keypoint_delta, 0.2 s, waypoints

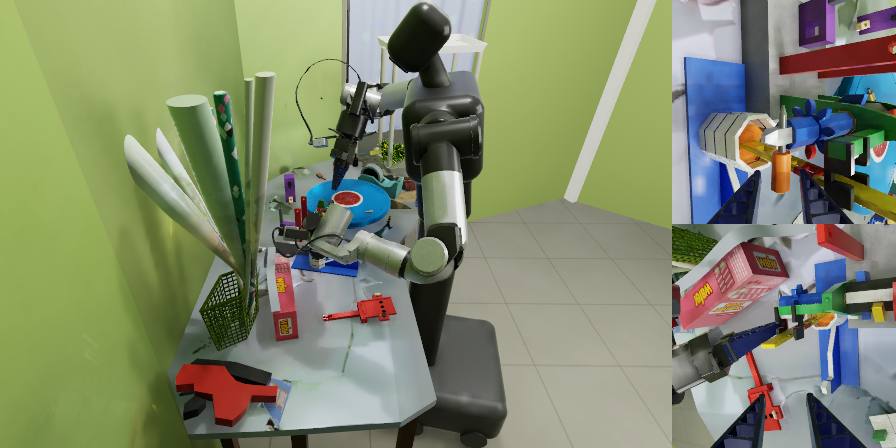R -5 615 1098, -35 81 -47, 22 56 80, 28. L -58 753 1005, -21 64 74, 14 -73 67, 27. Camera 886, 0 57 82, 100 0 0

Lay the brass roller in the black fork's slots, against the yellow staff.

R500500500499498496501503504 L501495495501497503500503497
